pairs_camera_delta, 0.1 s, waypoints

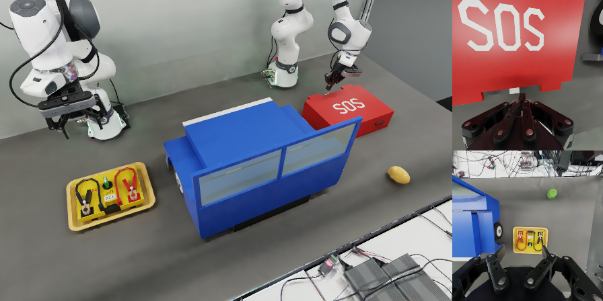R -402 -52 890, 2 71 70, -91 31 -28, 84. L 539 -333 1653, -24 67 70, -88 14 -45, 0. Camera 1077, 0 -70 -71

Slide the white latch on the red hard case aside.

L: position x=-12 y=+16 z=+18 rotation rx=-0.7 ry=+0.1 rz=+0.7 grip=-1
